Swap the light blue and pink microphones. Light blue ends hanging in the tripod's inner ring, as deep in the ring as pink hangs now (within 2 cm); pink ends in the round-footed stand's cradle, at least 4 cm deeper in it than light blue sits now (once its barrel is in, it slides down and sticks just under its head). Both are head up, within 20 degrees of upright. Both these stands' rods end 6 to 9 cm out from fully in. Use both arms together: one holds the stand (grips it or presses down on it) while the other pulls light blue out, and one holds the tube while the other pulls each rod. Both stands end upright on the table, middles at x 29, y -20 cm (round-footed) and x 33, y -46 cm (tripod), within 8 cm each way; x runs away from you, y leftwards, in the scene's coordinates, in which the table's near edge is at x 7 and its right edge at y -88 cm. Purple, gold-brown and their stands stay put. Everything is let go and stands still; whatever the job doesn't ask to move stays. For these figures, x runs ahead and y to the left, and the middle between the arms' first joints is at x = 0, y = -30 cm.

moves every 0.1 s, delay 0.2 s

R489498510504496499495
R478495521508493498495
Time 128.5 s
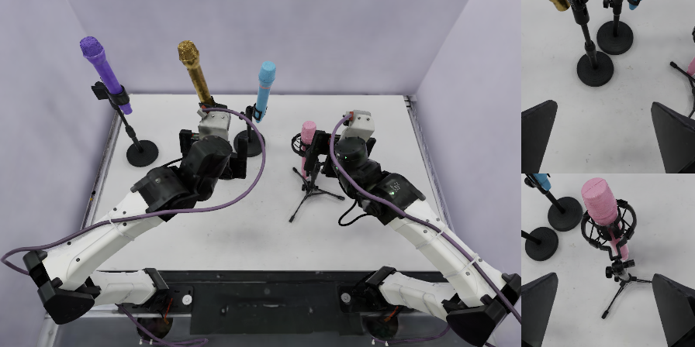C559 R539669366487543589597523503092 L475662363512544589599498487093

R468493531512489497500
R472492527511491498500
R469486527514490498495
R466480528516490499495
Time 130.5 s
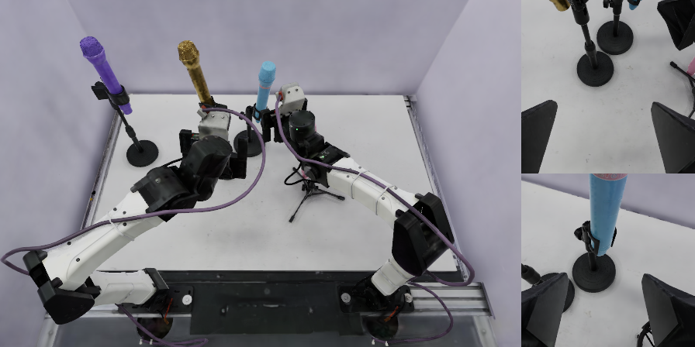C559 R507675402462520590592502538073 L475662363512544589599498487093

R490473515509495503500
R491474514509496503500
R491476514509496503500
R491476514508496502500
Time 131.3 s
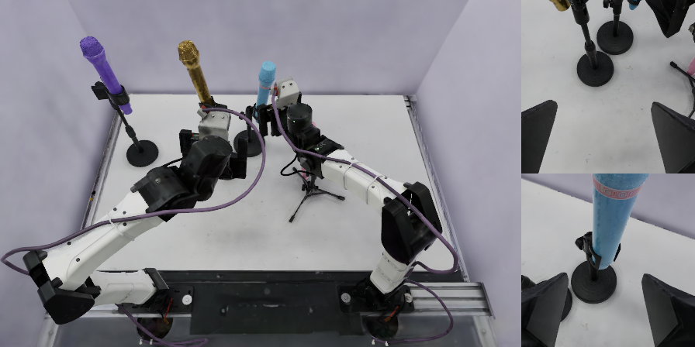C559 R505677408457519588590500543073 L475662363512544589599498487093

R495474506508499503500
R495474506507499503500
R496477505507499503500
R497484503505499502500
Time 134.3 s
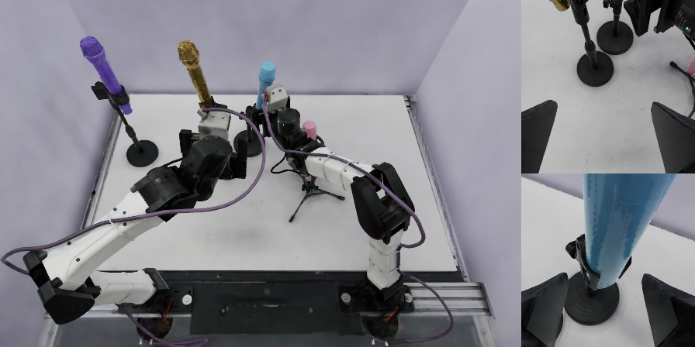C559 R499692419455516588589499545073 L475662363512544589599498487093

R495498509
R495499508
R496499507
R497497504
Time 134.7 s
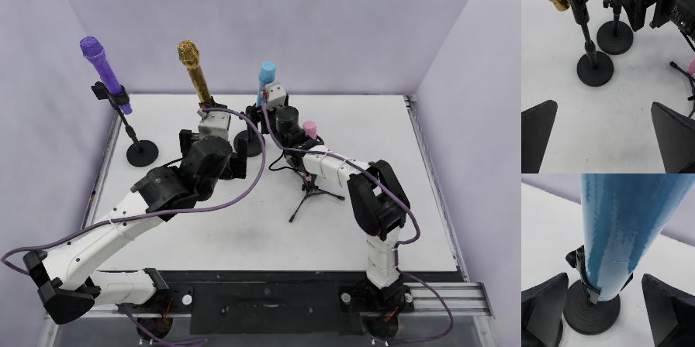C559 R497692422455514588589499546073 L475662363512544589599498487093

R499495503
R499494501
R499494501
R499494501
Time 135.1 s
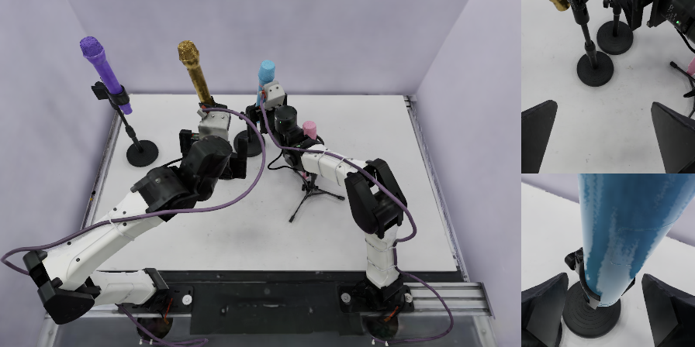C559 R496692423455514588589499546073 L475662363512544589599498487093

R499494501
R499494501
R499495501
R500497501501500501460
R500498501501500501460
R500500500500500500460
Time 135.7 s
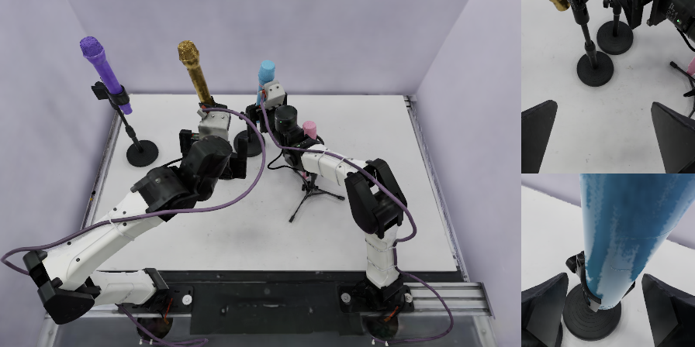C559 R496691423454512588589499546067 L475662363512544589599498487093

R500501500500500500460
R500501500500500500461
R500501500500500500461
hold
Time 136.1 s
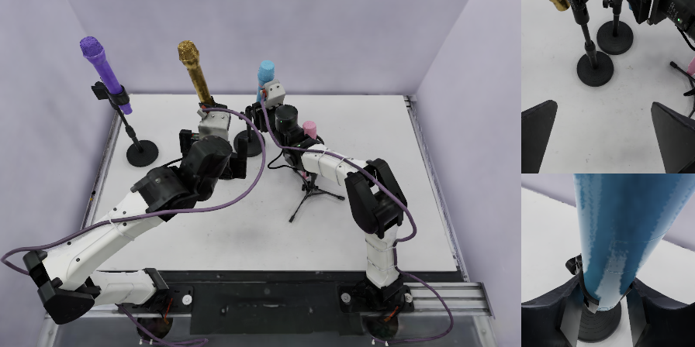C559 R496691423454512588589499546040 L475662363512544589599498487093

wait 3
R502489502
R505476504
R506465504 L502509498503505500493
R508455504500499500490 L503517496507511499493
R508450491500496500490 L504527492510513498488
R507444478501492501490 L506524491514513496493
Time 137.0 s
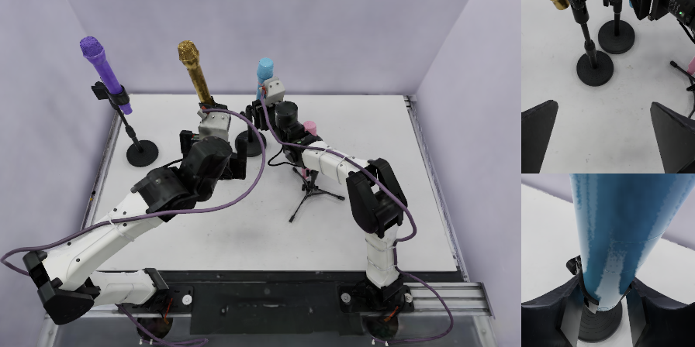C559 R497690425454517587588499547040 L474666362514545588599499485087

R504444462502488501490 L508517494516510493489
R501443449502486501490 L509515495516508493493
R499443446503485502490 L510511496515506493495
R496447445504486504490 L508512496514504493492
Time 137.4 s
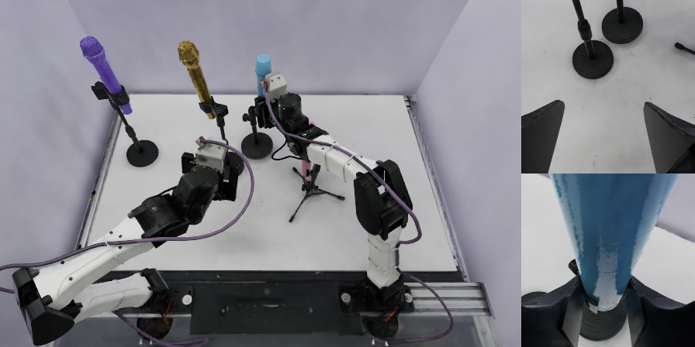C559 R499687420449525582585499553038 L472680357523538590597500475074

R490448444506486505490 L504515496514502493493
R486450444507487506490 L500517496513500494494
R481453443508487507490 L497520497512500495492
R478455444509488508490 L496520499511500494492
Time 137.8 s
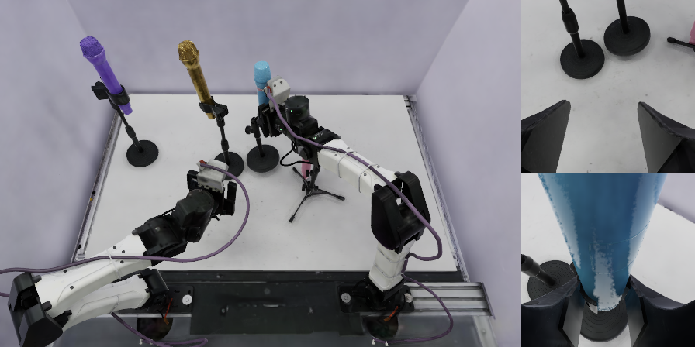C559 R499685406442532575579500562038 L472690353529531591595500470067

R480456448510490509490 L495519500511500494495
R478458449511490510490 L495522502508502495492
R477458451513491512490 L495521505507504495493
R477456455514491514490 L497518506506506495494
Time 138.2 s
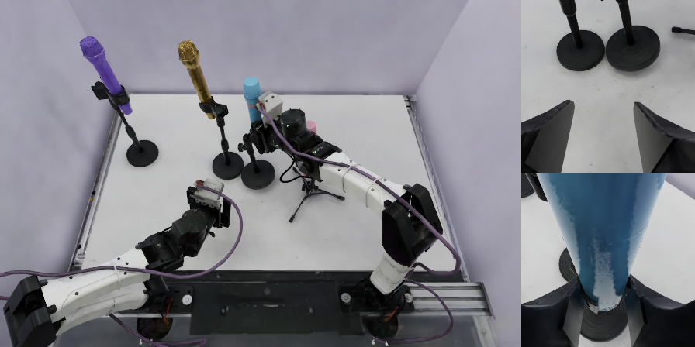C559 R494686393435534568572500569038 L470700351530526592595500469059

R476454457515490516490 L498516509505509496495
R475456457514490516490 L501514510504512496495
R479457464513491516490 L504508510503513497500
R482461469512492516490 L505509510502515498500
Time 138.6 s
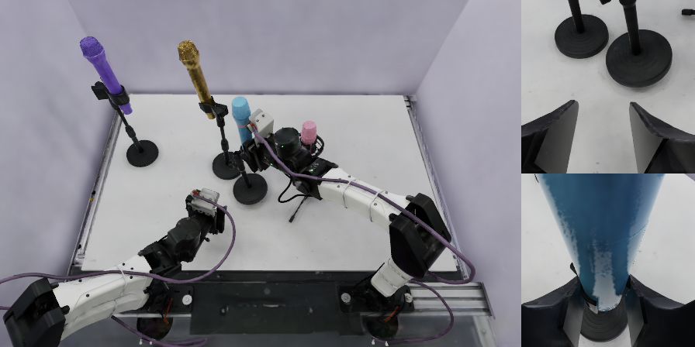C559 R487687380428531562565500576038 L466711352533525591594500466050

R485465474512492515490 L507508510501518498500
R491471481510495515490 L508502508502515498500
R494477485509496513490 L510497503503512498500
R496483488508496511490 L513489499506510497500
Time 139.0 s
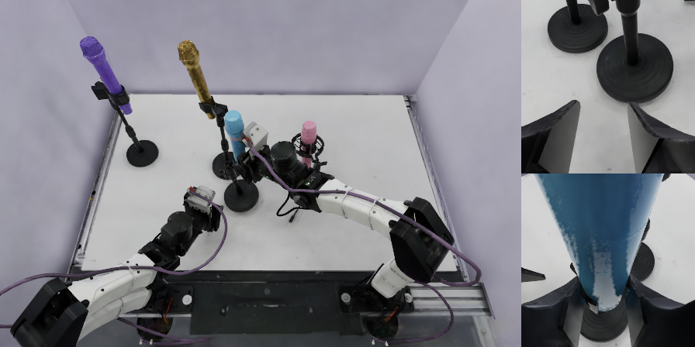C559 R482688373422525558560499580038 L464718356540529587591498459048

R497488489506497510490 L510488500506507498500
R497490490505497508490 L507489501506504498500
R497493490504498507490 L505490501505503499500
R497496491503498506490 L504492502504502499500
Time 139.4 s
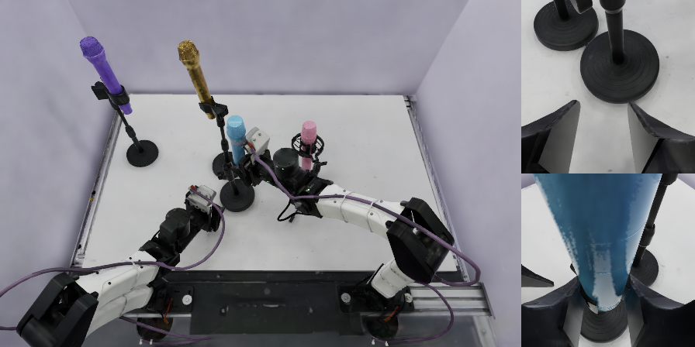C559 R482688372420518558559499581038 L465719356546530584588497452048

R497499491503498505490 L501495501503501499500
R497501492503498504490 L501498501
R497504492502498504490
R497506492502498503490
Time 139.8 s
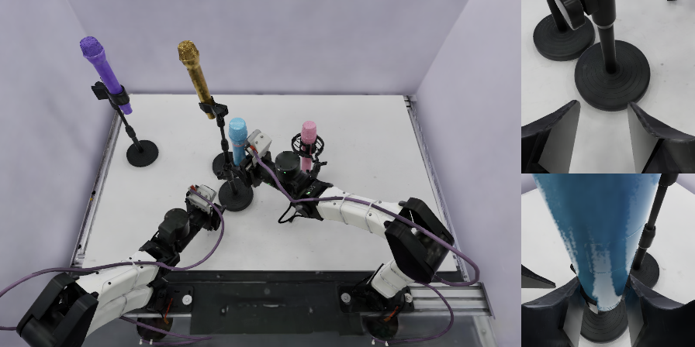C559 R482689372420515558558499581038 L466717356548526584587498450048

R498508492501498502490
R498507492
R498507492
R499507492
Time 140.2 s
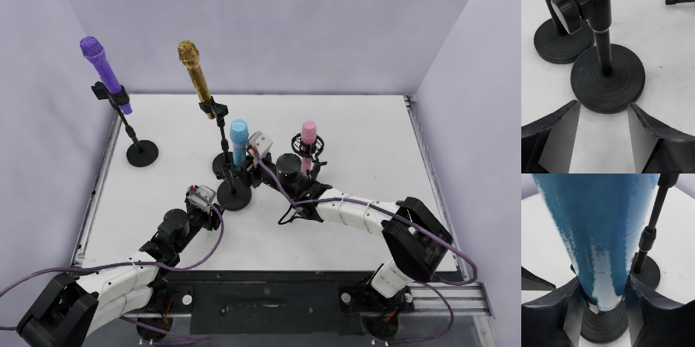C559 R481689372419512558558500581038 L467716357549524584587498450048

R499507492
R499507492
R499507492
R499507492
R499507493
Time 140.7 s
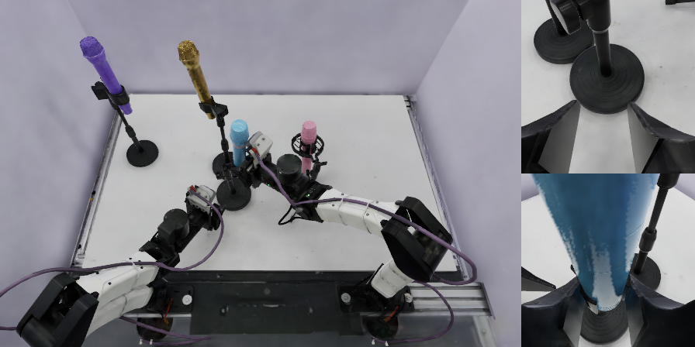C559 R481689371419511558558500581038 L467716357549524584587498450048

R499507494
R500507496
R500507496
R501507497
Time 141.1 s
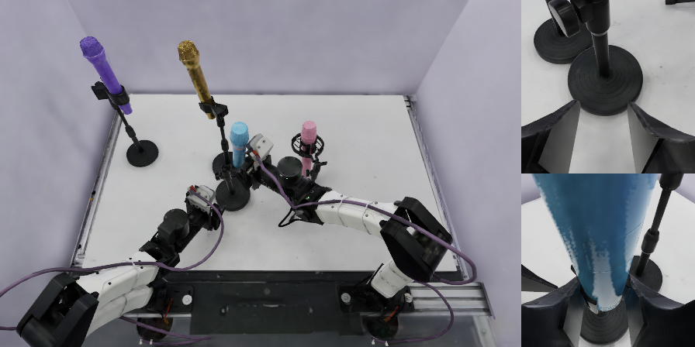C559 R481689371419509557557499582038 L467716357549524584587498450048

R501507497
R501507497
R501507497
R501507497
R501507498
R501507498
R501506498
R501506498
R501506499
R501506499
R501506499
R501506500
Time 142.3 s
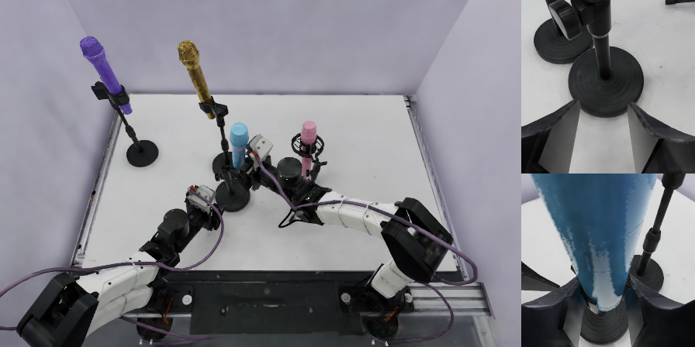C559 R481689370418510557557499582038 L467716357549524584587498450048

R501506500
R500505500
R500505500
R500504500
R500503500
R500503500
R500503500
R500503500
R500503500
R500503500
R500503500
R500503500
R500503500
R500503500
R502503501499500501490 L505501509502500499500
R503503502 L509502518503500498500
R505503503498500503490 L515502527505500497500
R506503504497500503490 L518494534509500494500
R505503504498500503490 L517475532514500491500
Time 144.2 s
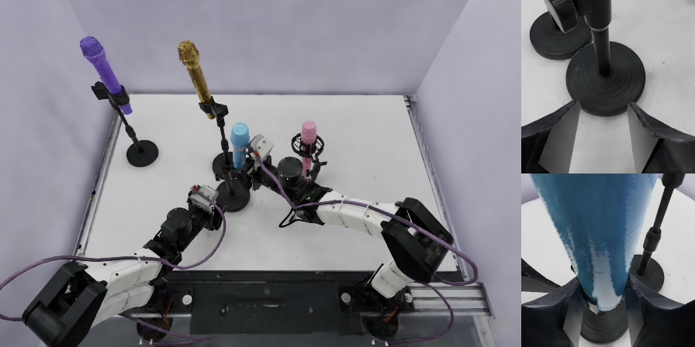C559 R481689370418509557557500582038 L467724358548532582587499450048

R503502502 L518464533517500489500
L518461531518501489500
L517470530515501491500
L512478523511501494500
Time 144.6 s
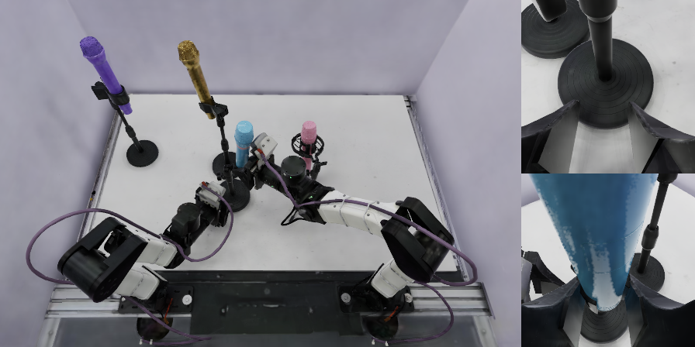C559 R482690371418509556557503582038 L471724365548527584587498451048

L510478519510501494500
L509477518510501495500
L509481518509500495500
L508485517508500496500
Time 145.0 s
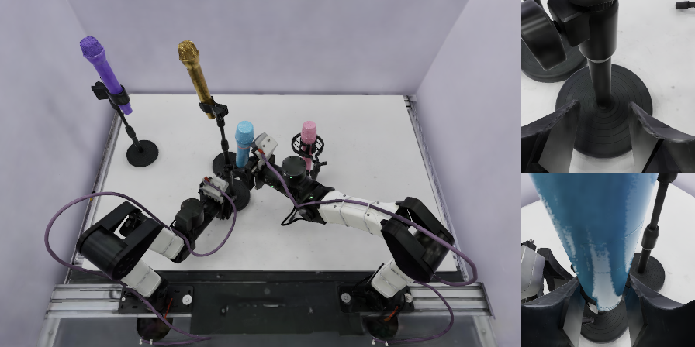C559 R482690371418509556556503582038 L474723369549521585587497450048

L507486516508500497500
L507485516508500497500
L506484515508500497500
L505485512507500497500
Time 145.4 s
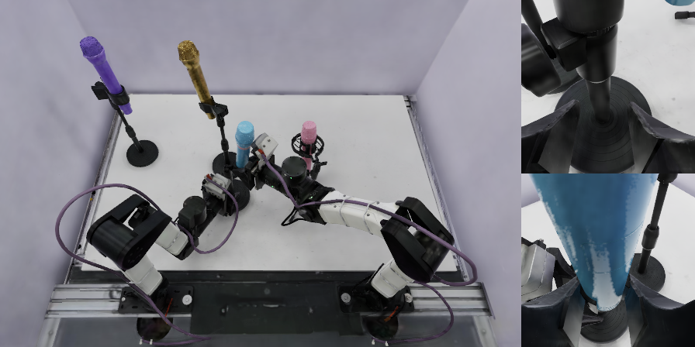C559 R482690371418508556556503582038 L476724372549520585587497450048

L503486509506500497500
L502486508506500498500
L502487508506500498500
L502487507505500498500
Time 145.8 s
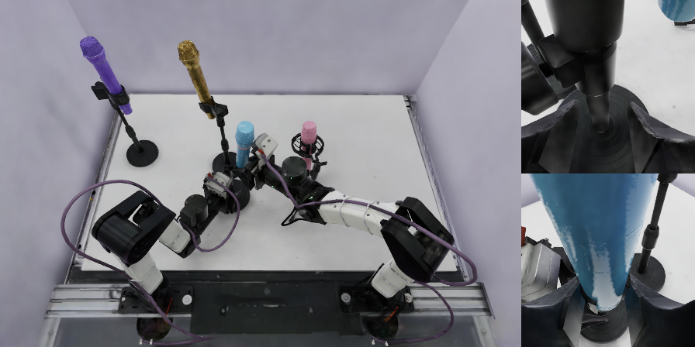C559 R482690371418508556556503582038 L477723373549518585587497450048

L501489507505500498500
L500492504503500499500
L500496502
hold
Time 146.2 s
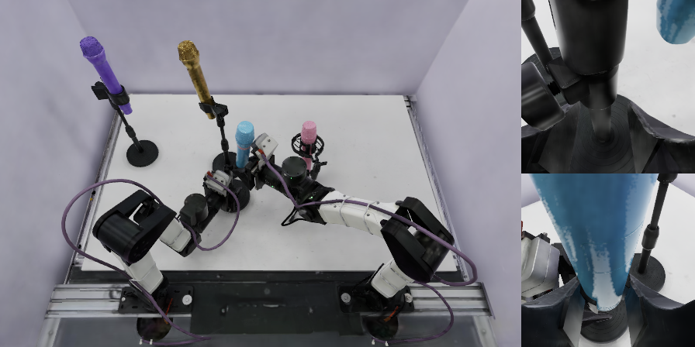C559 R482690371418508556556503582038 L477721375549514586587497451048

hold
L500500499500501500460
L500501499500500500460
L502500499500501500464
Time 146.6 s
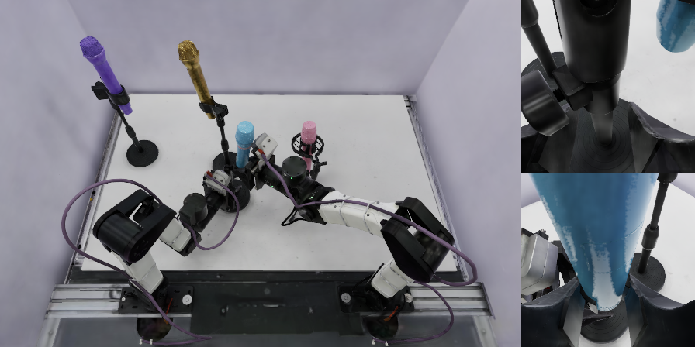C559 R482690371418508556557504582038 L477720375549513586587498451043

L504500497500502501472
L504500497500502501472
L504500497500501501472
L504500497
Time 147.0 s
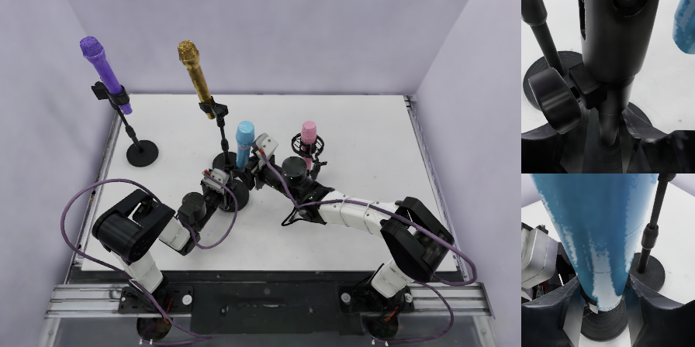C559 R483690371418508556557504582038 L475720376548513587588497452030

L503500498
L503500498
L503500498
L503500498
L503500498
L503500498
L503500498
L503500498
L503500498
L503500498
L503500498
L503500498
L503500498500502501516
L503500498500502501516
L503500498500502501515
hold
L497500501
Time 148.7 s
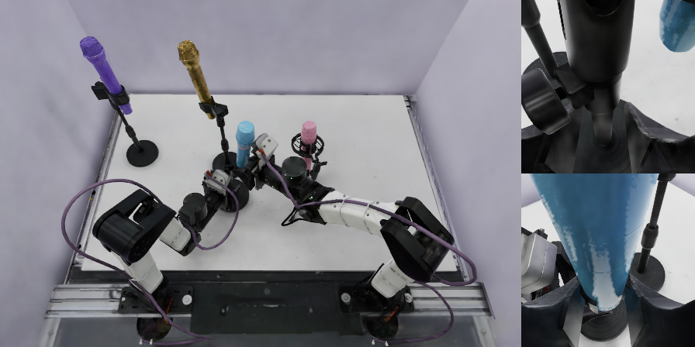C559 R483690371418508556557504582038 L477720375549513586587499450044

L498500501
L498500501
L498503501
L499506501
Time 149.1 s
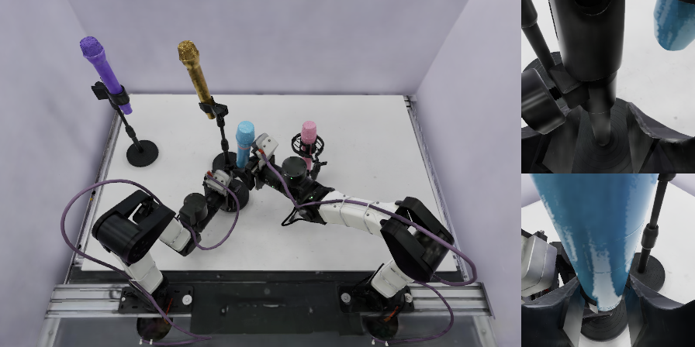C559 R483690371418508556557504582038 L477720375550513586587499450045

L500509500
L500510500
L499509500
L498505500
L497501501
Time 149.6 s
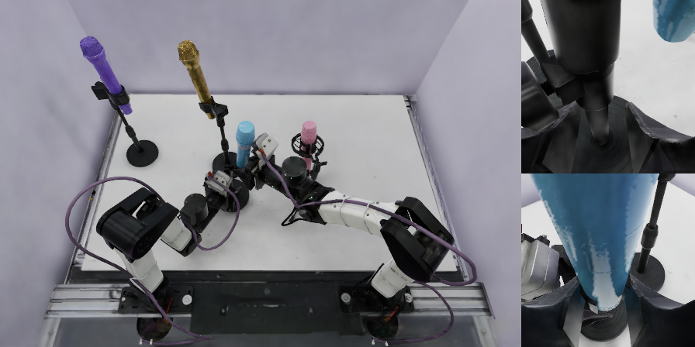C559 R483690371418508557557504582038 L477722375551514585586499449045

L497501501
L497502501500498499460
L497502501500498499460
L500502499500500499468
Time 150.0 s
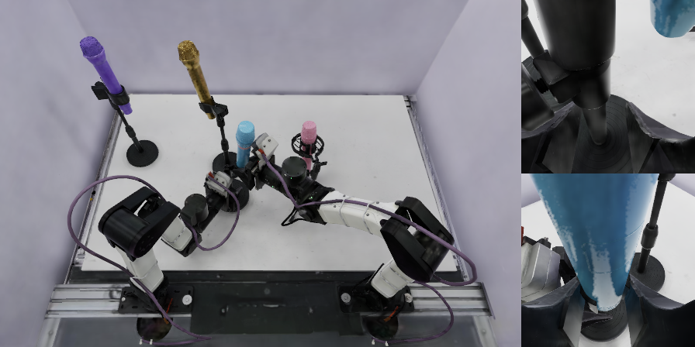C559 R483690371418508557557504582038 L476722376549514586587499450034

L502502497501501502477
L502502497501501503478
R499498500 L501502498501501503478
R499499500 L501502498501501503490
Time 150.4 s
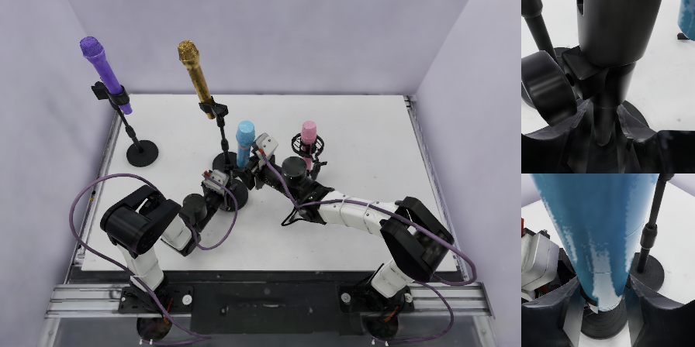C559 R483690371418509557557504582038 L476722376549512586587495452023

R499498500 L501502498501501503490
R499498500 L501502498501501503490
R499498500 L501502498501501503490
L501502498501501503490
L501502498501501503490
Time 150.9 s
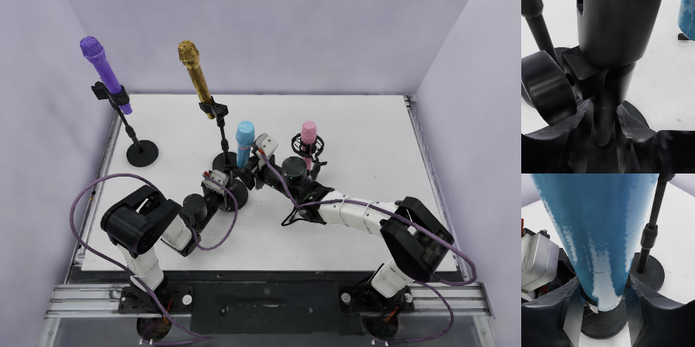C559 R483690371418509557557504582038 L476722376548512587588495452023

L501502498500501503490
L501502498500502503490
L502502498500502503490
L502502498500502503490
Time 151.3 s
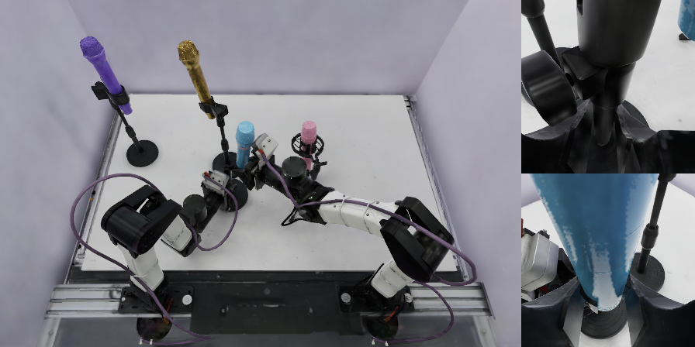C559 R483690371418509556557504582038 L476722376548512587588495453023

L502502498500502503490
L502502499500502503490
L502502499500502503490
L502502498500502503514
L502502498500502503514
L502502499500502503513
L500501500498500498500
L500501500497500495500
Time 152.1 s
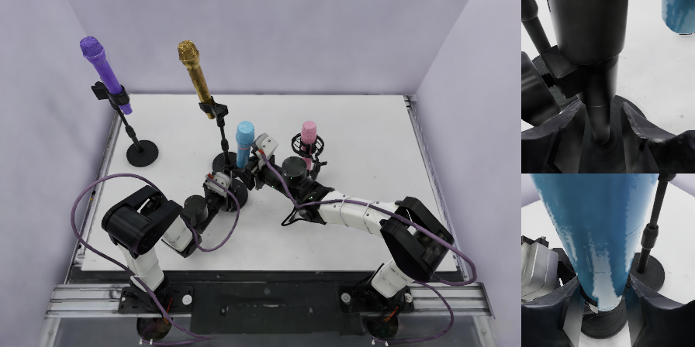C559 R483690371418509556557504582038 L476722375549513586587502451036

L500500500496500495500
L500500500497500495500
R498499504498501499490 L498500500497500495500
R497499506496501499490 L496500501498499496500
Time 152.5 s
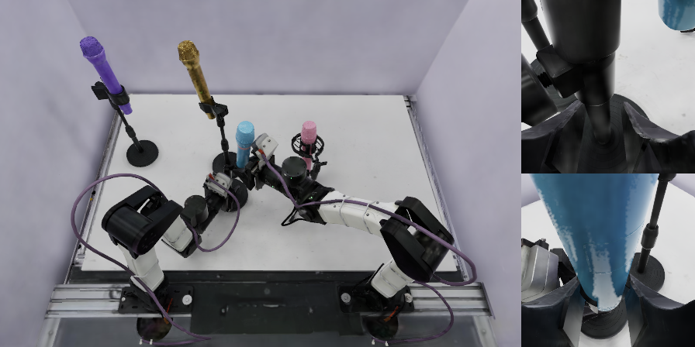C559 R483690371418509556557504582038 L476722375549513586587502450037

R497499506496500499490 L496499502
R498500507495500499490 L495499501
R498501508495500499490 L494498501
R499500508495500499490 L494498501
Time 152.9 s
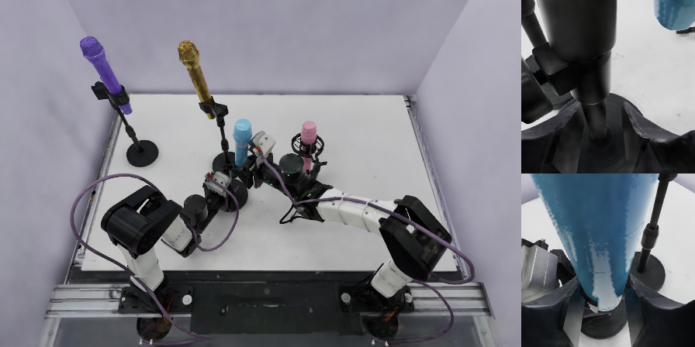C559 R481690372418511556557504582038 L477723375550513586587498450037

R499500508495500500490 L495498500
R501500507495500500490 L492498502
R501499506496500500490 L490498503501497500500
R502499505497500501490 L491498503501497500500
